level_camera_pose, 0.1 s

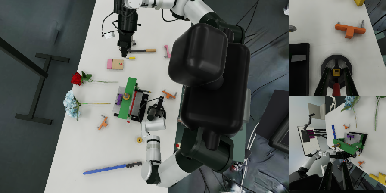R -93 856 405, -14 61 -78, 8 79 60, 21. L 86 1223 190, 16 87 47, 95 0 -32, 32. Camera 1250, 0 97 22, 100 0 0
R477714351486561422508579560021 L521806297516587547595500468032

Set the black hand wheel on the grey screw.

L522806298516587547595500468028
